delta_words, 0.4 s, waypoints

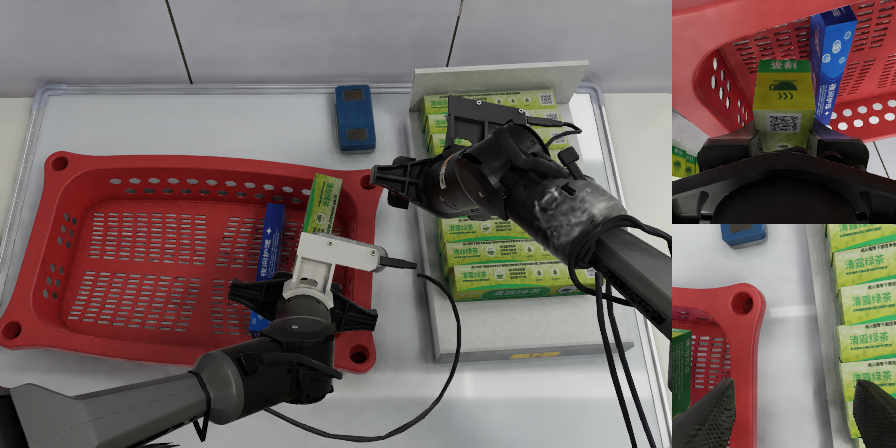R 107 688 369, -15 92 37, 98 19 -8, 65. L -39 756 279, -4 80 60, -97 -17 17, 27. Camera 868, 0 90 43, 100 0 0

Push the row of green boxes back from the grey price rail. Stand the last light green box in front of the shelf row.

R left 49 down 4 near 11 tipnear 5 cw 2 tipright 1 open 1 L right 24 up 10 away 3 tipaway 5 ccw 1 close 17
